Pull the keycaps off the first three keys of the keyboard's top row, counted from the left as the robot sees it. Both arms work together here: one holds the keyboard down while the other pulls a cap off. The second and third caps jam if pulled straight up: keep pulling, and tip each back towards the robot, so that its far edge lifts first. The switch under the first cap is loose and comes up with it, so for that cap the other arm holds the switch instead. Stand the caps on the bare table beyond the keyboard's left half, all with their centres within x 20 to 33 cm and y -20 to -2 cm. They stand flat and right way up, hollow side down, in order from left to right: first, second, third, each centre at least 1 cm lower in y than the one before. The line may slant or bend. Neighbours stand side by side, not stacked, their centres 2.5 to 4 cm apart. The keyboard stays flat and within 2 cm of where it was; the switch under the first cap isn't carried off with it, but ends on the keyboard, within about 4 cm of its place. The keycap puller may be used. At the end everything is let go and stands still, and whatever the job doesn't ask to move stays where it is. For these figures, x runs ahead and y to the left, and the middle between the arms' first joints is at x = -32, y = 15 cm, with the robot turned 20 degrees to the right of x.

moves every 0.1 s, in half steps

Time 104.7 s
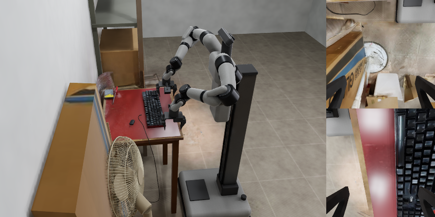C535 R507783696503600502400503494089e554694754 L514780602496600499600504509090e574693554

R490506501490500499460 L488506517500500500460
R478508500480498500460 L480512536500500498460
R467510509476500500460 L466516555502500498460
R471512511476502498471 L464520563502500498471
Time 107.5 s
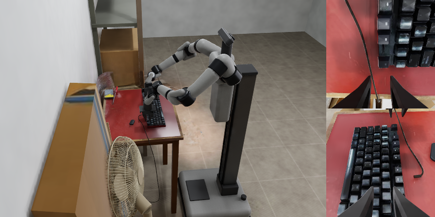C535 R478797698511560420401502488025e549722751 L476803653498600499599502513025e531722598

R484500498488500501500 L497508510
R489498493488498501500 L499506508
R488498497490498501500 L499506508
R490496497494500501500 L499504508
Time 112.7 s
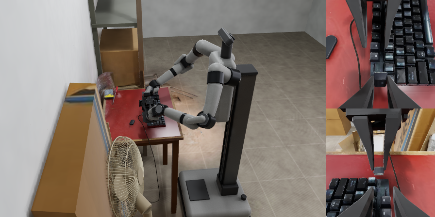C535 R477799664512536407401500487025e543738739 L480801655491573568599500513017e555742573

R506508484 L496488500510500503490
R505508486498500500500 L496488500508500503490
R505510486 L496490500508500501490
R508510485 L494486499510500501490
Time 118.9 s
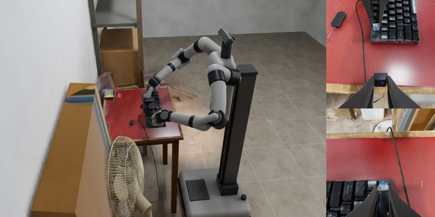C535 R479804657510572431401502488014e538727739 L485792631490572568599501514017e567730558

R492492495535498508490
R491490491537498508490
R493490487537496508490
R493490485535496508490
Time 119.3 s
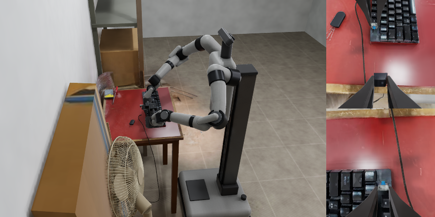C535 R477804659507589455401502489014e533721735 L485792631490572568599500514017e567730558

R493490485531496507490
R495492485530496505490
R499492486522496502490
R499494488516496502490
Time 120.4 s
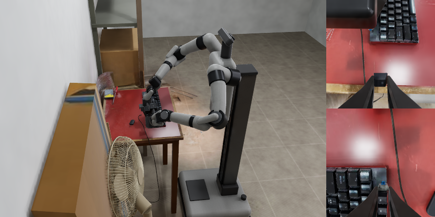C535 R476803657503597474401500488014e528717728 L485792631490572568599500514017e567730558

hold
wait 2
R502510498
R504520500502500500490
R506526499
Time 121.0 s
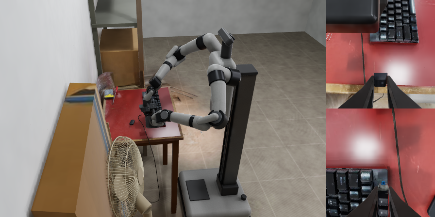C535 R477805657504597475401501487014e528718728 L485792631490572568599500514017e567730558

R506530503502500500490
R500526504
R496520504
R496516500
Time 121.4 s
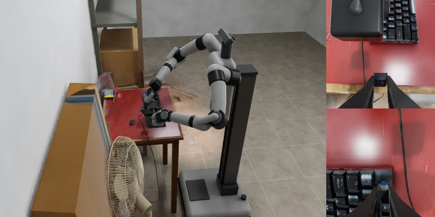C535 R478809658505597477401502488014e528720727 L485792631490572568599500514017e567730558

R498512498
R498508498
R496504498
R496504498500500502514
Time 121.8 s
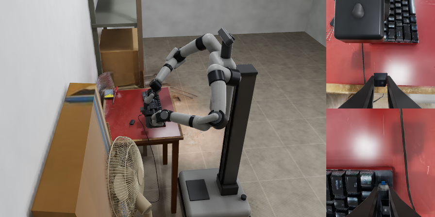C535 R478810658505597476401502488014e528721727 L485792631490572568599500514017e567730558

R496504498500500502508
R496504498500500502506
hold
hold
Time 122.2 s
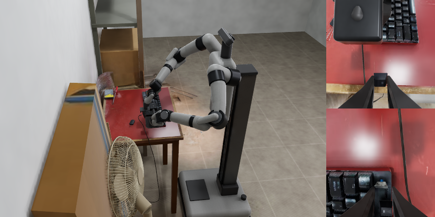C535 R477810658504597476401501488022e528721727 L485792631490572568599500514017e567730558

hold
R500492500
R500484500
R500472500498500500500
R500464502496500500500
R498458520486502497478
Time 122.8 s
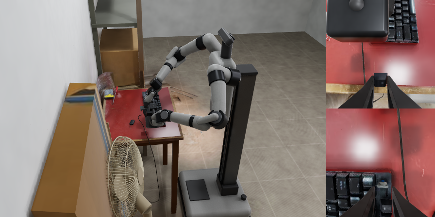C535 R478806656504596473401500486015e529719729 L485792631490572568599500514017e567730558

R497452532478502496478
R498468560476502496492 L488502501494500501490
R506490577477502494500 L476506504488500503490
R511504573481504492500 L471502507490500503490
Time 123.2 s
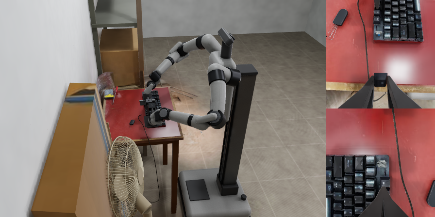C535 R477800666505590457401499487000e536715740 L482792631489575565599502514017e565730559

R511502571481502492500 L467508507488500501490
R507496571479500494500 L459518504480498502490
R506500585479502494500 L451514509478498504490
R506506565489504493500 L467504513488500503490
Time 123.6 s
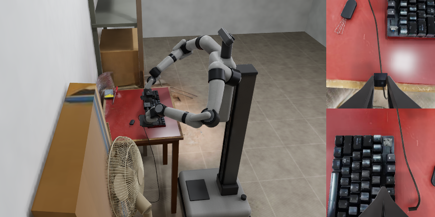C535 R478799679507582444401499487000e542715747 L475794632488582555599505515017e558731564

R506506557487502493500 L465506509488500503490
R506498557478500496500 L457516504480498502490
R503504573480504494500 L455514508480498502490
R507522573481504492500 L446506519478500504490
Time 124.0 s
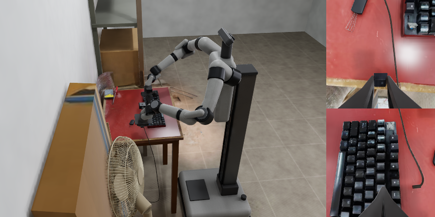C535 R478800691508573433401500487000e546717750 L466796632486589544598508516017e550731571

R507526553475500493500 L434514514472498503490
R507528533480500494500 L434514516472498503490
R507524511488500495500 L438510520473500505490
R503506492492498497500 L440510518473500505490
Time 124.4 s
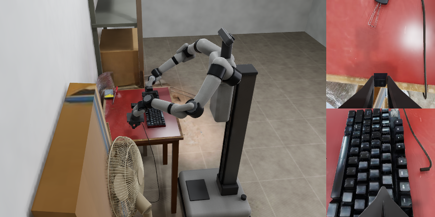C535 R479806697510566425401501488000e547723749 L453800633482595524598514516017e539729583

R497494494 L444512517476498504490
R496492500 L450514517478500502490
R496492502 L454514518478500504490
R498492500 L466520519480500504490
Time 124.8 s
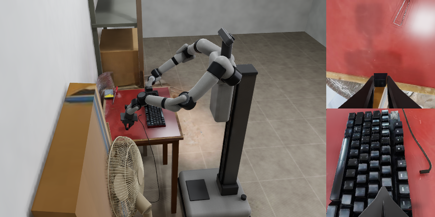C535 R479805697511565425401502487000e547724749 L444803634481598508597518516017e531727598

R498496500 L476524522482502502490
L486526519484502502490
L490526517488500503490
L493526509494500503490
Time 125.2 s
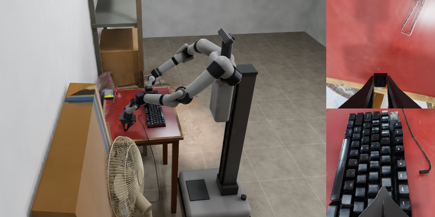C535 R479805697511565424401502487000e547724749 L441808637480598498597520514017e528727609

L496526504
L498524498
L501522494
L500518496
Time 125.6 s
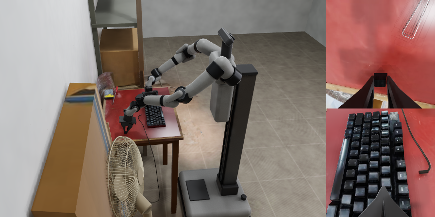C535 R479805697511565424401502487000e547724749 L441812636480598497597520514017e528728612

L498514500
L498508500
L498508500
L498512500
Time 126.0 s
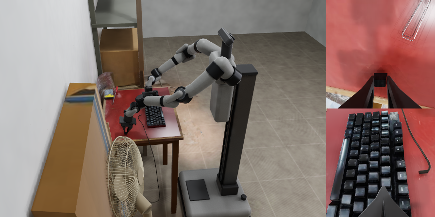C535 R479805697511565424401502487000e547724749 L441813636480598497597520514017e528728613

L498512498
L498510498
L498508500
L498506502
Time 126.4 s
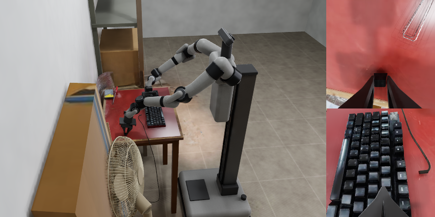C535 R479805697511565424401502487000e547724749 L441815636480598497597520514017e528729614

L500504502
L498504500498502502514
L498504500498502502512
L498502500500502502510
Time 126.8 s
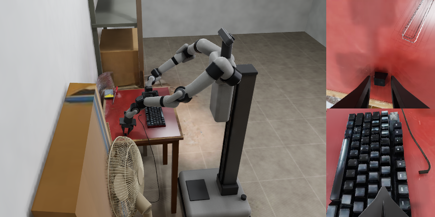C535 R479805697511565424401502487000e547724749 L441815636479598497597521513027e528729614

hold
hold
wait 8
L498492500
L498484500
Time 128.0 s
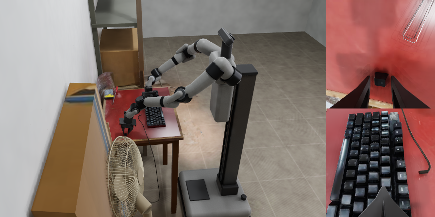C535 R479805697511565424401502487000e547724749 L441815636479598498597521513027e528729613

L498474496
L497466492500498498500
R498502502 L500444496506500497500
R496504502 L508430501511500495500
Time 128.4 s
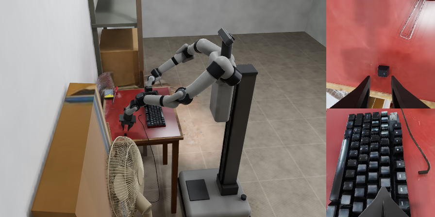C535 R478805697511564424401501487000e546724749 L441807638480598502597519513027e529727607

R498508502 L529452513509500495500
R502512502 L546480525507500495500
R504512502 L553504531509502493500
R504514502 L555510534509500493500
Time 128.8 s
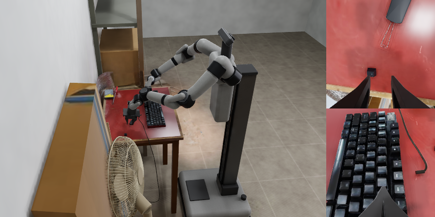C535 R478805697510564424401501488000e546725748 L449802644482598509598517513027e531727599

R506516503 L555508532507498495500
R506514503 L553508535507500495500
R506514503 L553508537509500495500
R506516505 L553506535509500495500
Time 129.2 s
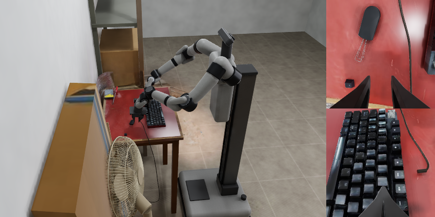C535 R478807697510564424401501488000e546726748 L459802652485598515598513513027e534730596

R508514505 L551508533506500497500
R510514503 L545508531506500497500
R508514503 L539506528506500497500
R508516505 L534506521
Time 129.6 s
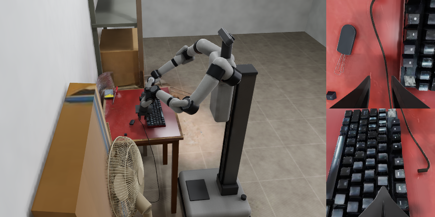C535 R478807697510564424401500487000e546726747 L468803659487597520599510513027e536734594

R510516505 L528506519502500496500
R510516505 L523504514504500496500
R510516503 L515502510
R510516503 L511502507
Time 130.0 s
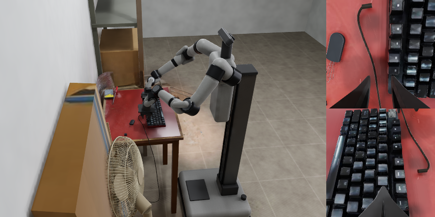C535 R478807697510563423401500487000e546727747 L471804662489597523599509513027e537735594

R510518505 L512502505
R510518505 L513502507
R510520505 L511502507502500498500
R510520505 L509502507
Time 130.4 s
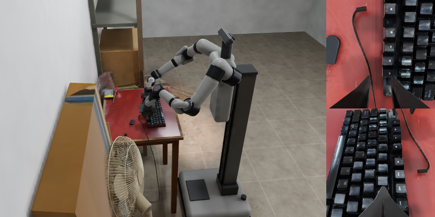C535 R478807697510563423401499487000e546727747 L474804664489597524599508513027e537736594

R512522505 L509502507
R512522505 L508500505
R512522505 L506500503
R510520505 L504500502
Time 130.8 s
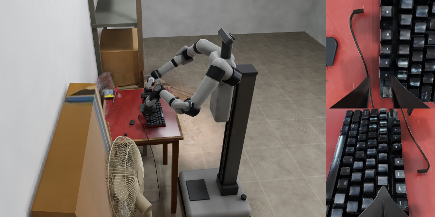C535 R478807697510563423401499486000e546727747 L474804664489596524599508513027e537736594

R512522505
R512522505
R510520505
R512522505
R512522505
R510520505
R510520505
R512522505
R512522505
R512522505
R510522505
R512522505 L504508502
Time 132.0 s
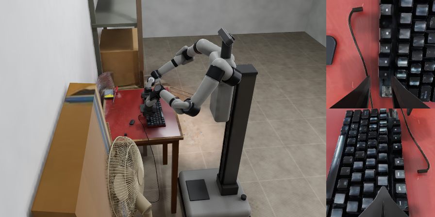C535 R478807697510563423401499486000e546727747 L475804664489597523599508513027e538737594

R514524505 L506516503
R513524507 L506520503
R515526508 L502520500
R513526507 L498520498
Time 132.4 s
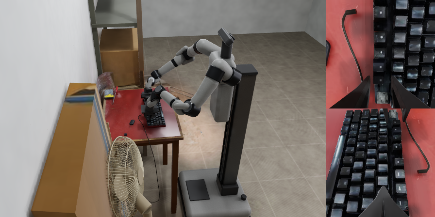C535 R478807697510563423401499486000e546727747 L476807665490597524599507513027e538738595

R513526507 L498520496
R513526507 L498516496
R515526508 L498516498
R515526508 L500514496
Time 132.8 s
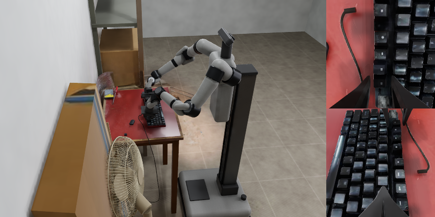C535 R478807697510563423401499486000e546727747 L476809665489596524599508513027e538739595

R513526507 L500510496
R513526507 L500508496502500498474
R513526507 L502508496502500498474
R513526507 L502506496500500498485
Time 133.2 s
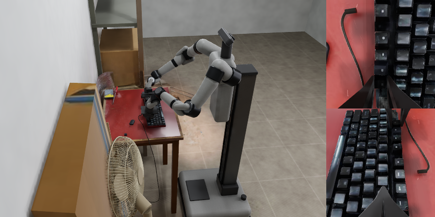C535 R478807697510563423401499486000e546727747 L475809665488596524599509513017e539739595

R513526507 L502506498500500498485
R515526508 L500504498500500498485
R515526508 L500500496500500502490
R515526508 L500496496499500506490
R513526507 L498494496498500516490
R513526507 L496492496496500522490
R515526508 L498492496495500530490
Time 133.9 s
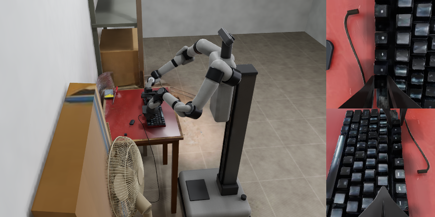C535 R478807697510563423401499486000e546727747 L476809665478595523597520512017e541741593

R515526508 L498492496494500536490
R513526507 L498490496494498540490
R513526507 L500492496494498540490
R515526508 L496492496494500540490
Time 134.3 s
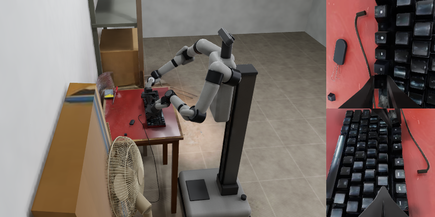C535 R478807697510563423401499486000e546727747 L476808665453586520588545511017e547747591

R513526507 L496492496494500540490
R513526507 L494490495494500542490
R515526508 L492488495494500544490
R513526507 L492488495494498544490
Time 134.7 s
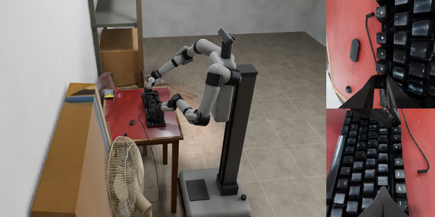C535 R478807697510563423401499486000e546727747 L476807666431571517572568509017e552752591

R513526507 L490488495494498544490
R513526507 L492488497494500544490
R513526507 L490484497494500544490
R513526507 L488482495497500532490
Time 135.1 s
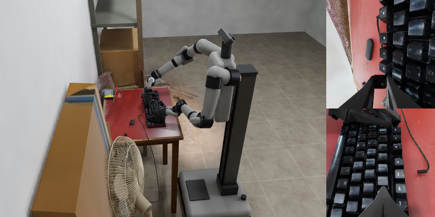C535 R478807697510563423401499486000e546727747 L476807666415551515552585506017e557757593

R513526507 L490480497498500520490
R513526507 L488478495498498516490
R513526507 L488478495499498514490
R515526508 L488480495497498510490
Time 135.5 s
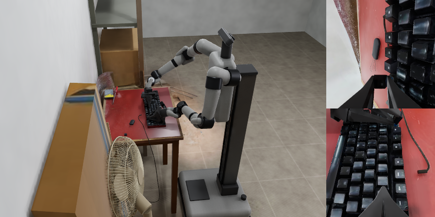C535 R478807697510563423401499486000e546727747 L476805665411544515545589505017e559758593

R513526507 L492488495e508506501
R513526507 L492490497e508506501
R513526507 L496496498
R513526507
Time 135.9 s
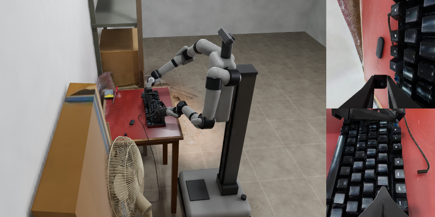C535 R478807697510563423401499486000e546727747 L475804665410542514543590505017e559759593

R513526507 L496494500
R513526507 L498496500
R513526507 L498496500
R513526507
R513526507
R513526507
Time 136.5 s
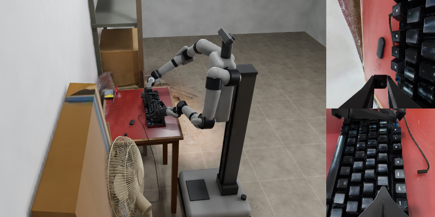C535 R478807697510563423401499486000e546727747 L475803665410542514543590505017e559758593

R513526507
R513526507
R513526507
R513526507 L483492492503500490490
R513526507 L467484485504500478490
R513526507 L444480472503500472490
R513526507 L435486467503500468490
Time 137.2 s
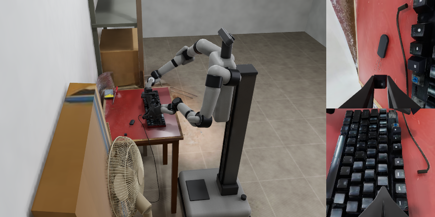C535 R478807697510563423401499486000e546727747 L467801662419556515558581508017e554754591

R513526507 L460494478502500478490
R513526507 L460496480502502478490
R513526507 L454510477503502466490
R513526507 L456500474500500478490
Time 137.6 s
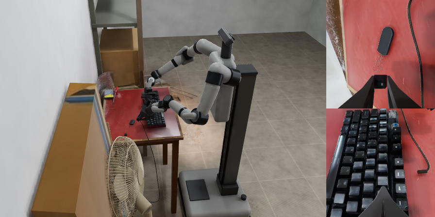C535 R478807697510563423401499486000e546727747 L458801656431570516572569509017e548747589

R513526507 L450490473502500480490
R513526507 L455506484505502466490
R513526507 L458504476502498476490
R513526507 L448490475502498480490
